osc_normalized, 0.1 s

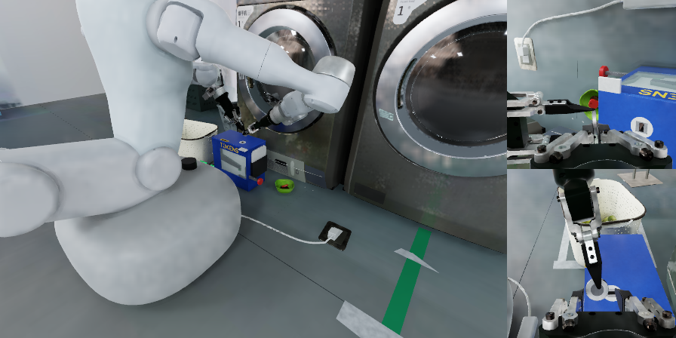R 419 -18 314, 0 82 -57, 100 1 0, 39. L 417 -2 319, 21 -54 -82, -1 84 -55, 4. Camera -395 -740 728, 67 56 -49, 64 -77 0

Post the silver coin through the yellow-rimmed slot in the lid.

[-0.010, -0.050, 0.031, 0.000, 0.005, 0.003, 0.17, 0.000, 0.000, 0.000, 0.000, 0.000, 0.000, 1.00]
